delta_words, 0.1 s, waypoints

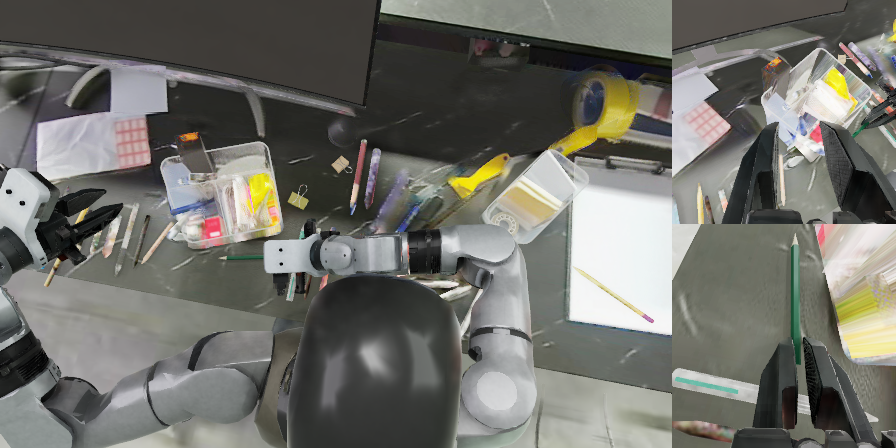R -96 730 108, -71 69 10, -3 -17 99, 6. L -290 529 151, 52 58 63, 79 -5 -61, 27. Camera 748, 0 98 22, 100 0 0

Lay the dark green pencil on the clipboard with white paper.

R right 10 up 35 near 13 ccw 1 tipleft 2 close 6 L left 8 down 4 tipnear 1 ccw 2 tipleft 2 close 3
